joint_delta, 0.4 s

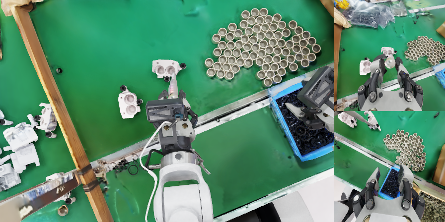R joints -5 -31 -7 -118 -9 30 37, 453 -137 220, 55 33 -77, 52 -85 1, 52. L joints 76 -82 -69 -99 78 9 -38, 543 118 189, 86 -22 -46, -22 -97 5, 25. Camera 488 143 820, 5 0 -100, -33 -94 -1

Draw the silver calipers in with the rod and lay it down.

R500500500500500500500501 L587523497410487502497475
